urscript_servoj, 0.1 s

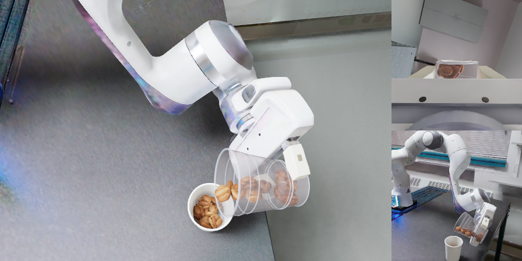R joints 3 53 -14 -91 -101 108 86, 684 -274 162, 23 -97 3, 28 10 96, 68. Camera 540 -390 580, 4 45 -89, 100 -8 0
servoj([0.0539, 0.9320, -0.2395, -1.5942, -1.7653, 1.8876, 1.5027])
rq_move(36)

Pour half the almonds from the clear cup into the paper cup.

servoj([0.0707, 0.9027, -0.2235, -1.6566, -1.7157, 1.9184, 1.3065])
rq_move(47)
